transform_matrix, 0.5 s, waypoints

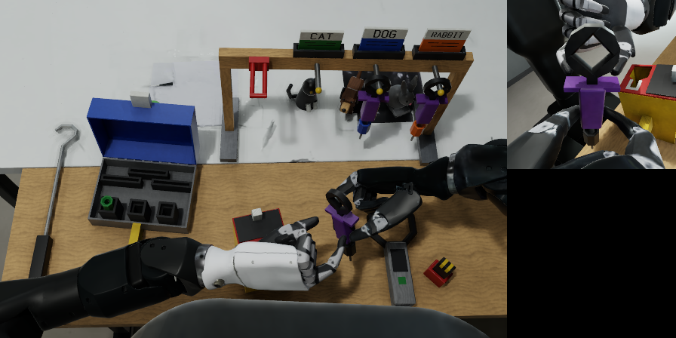R 372 -83 163, -79 52 -33, 61 72 -33, 21, tips 7 107 157, 7 150 173, 0 109 113, -18 110 112, -34 114 112. L 358 -55 195, 69 -68 -23, -61 -73 32, 40, tips 15 88 167, 17 150 174, 13 100 115, 31 105 113, 47 106 109. Camera 103 25 872, 45 3 -89, 7 -100 0
right matrix: -0.059 0.610 -0.790 0.372 0.463 0.718 0.520 -0.083 0.884 -0.335 -0.325 0.163; gripper: 0.021; thumb: 0.007 0.107 0.157; index: 0.007 0.150 0.173; middle: 0.000 0.109 0.113; ring: -0.018 0.110 0.112; little: -0.034 0.114 0.112
left matrix: 0.383 -0.609 0.694 0.358 0.080 -0.727 -0.682 -0.055 0.920 0.317 -0.230 0.195; gripper: 0.040; thumb: 0.015 0.088 0.167; index: 0.017 0.150 0.174; middle: 0.013 0.100 0.115; ring: 0.031 0.105 0.113; little: 0.047 0.106 0.109

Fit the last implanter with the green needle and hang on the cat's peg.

right gripper: 0.000; thumb: 0.007 0.106 0.157
left matrix: 0.392 -0.607 0.692 0.376 0.088 -0.724 -0.684 -0.078 0.916 0.329 -0.230 0.186; gripper: 0.046; index: 0.017 0.149 0.174
